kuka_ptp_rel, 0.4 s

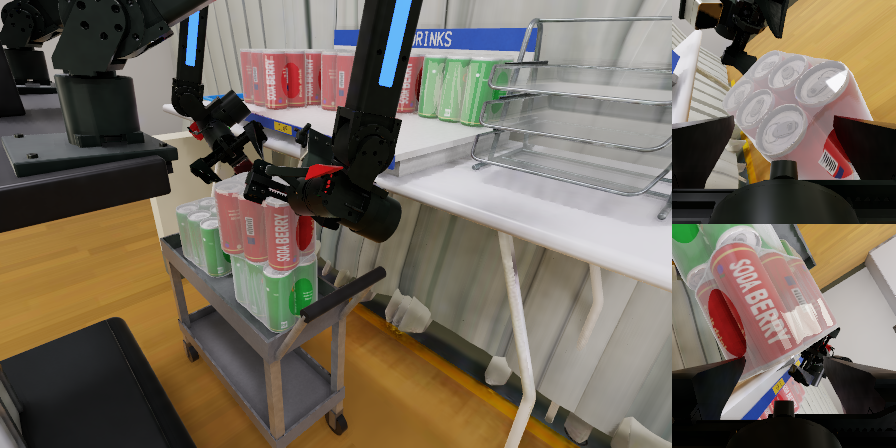R joints -24 148 50 -20 -68 -94, 237 -197 -32, 19 91 -37, -81 36 47, 86. L joints -24 151 51 50 63 -94, 251 -39 -25, -12 -94 -33, -79 29 -54, 86. Camera -86 -667 205, 61 65 -45, 73 -68 2

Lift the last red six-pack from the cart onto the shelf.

R: PTP_REL {A1 0.29, A2 1.68, A3 1.09, A4 -3.80, A5 0.08, A6 -3.51}
L: PTP_REL {A1 0.85, A2 3.32, A3 4.13, A4 0.41, A5 4.01, A6 -5.49}
